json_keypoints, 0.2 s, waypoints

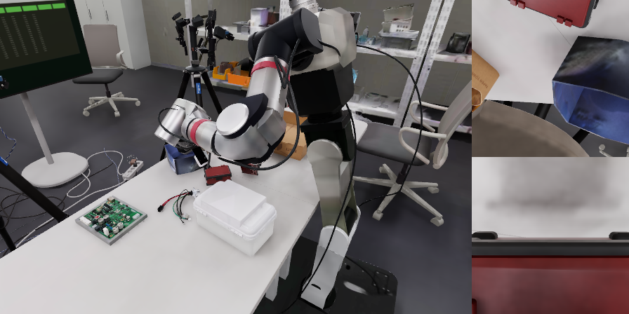R 179 24 75, -20 65 -73, -95 -30 -1, 73. L 273 247 243, 31 -65 -69, 58 71 -41, 45. Camera -332 924 745, 46 -71 -53, -84 -54 0
{"right": {"points": [202.8, -54.4, 163.2, 223.2, 37.7, 75.6, 134.4, 9.8, 75.0]}, "left": {"points": [236.6, 325.9, 326.1, 292.2, 270.4, 229.7, 254.6, 224.3, 256.6]}}

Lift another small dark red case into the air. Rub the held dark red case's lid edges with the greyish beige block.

{"right": {"points": [202.4, -54.2, 162.1, 203.0, 31.5, 74.2, 153.3, 15.8, 74.0]}, "left": {"points": [237.8, 326.2, 327.7, 281.1, 254.7, 240.9, 269.5, 240.6, 249.1]}}
